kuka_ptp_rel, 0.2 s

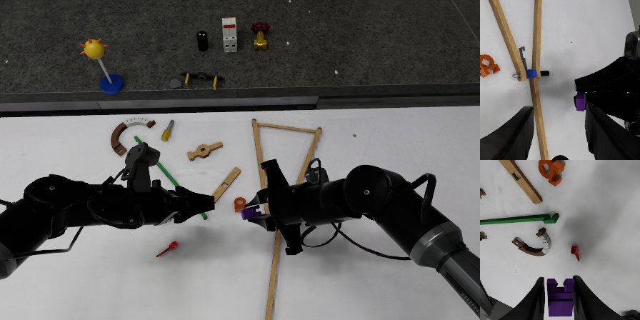R joints 25 89 -60 39 51 72, 287 -57 158, 18 59 -78, -90 -23 -38, 17. L joints -17 90 -54 -74 50 41, 294 35 193, 22 -81 -55, -29 -59 76, 38. Camera 91 -23 710, 48 -2 -88, -5 -100 0

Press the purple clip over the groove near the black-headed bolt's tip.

R: PTP_REL {A1 -0.35, A2 -0.27, A3 2.24, A4 6.63, A5 -0.75, A6 -1.60}
R: GRIP(0.0)
L: GRIP(38.9)
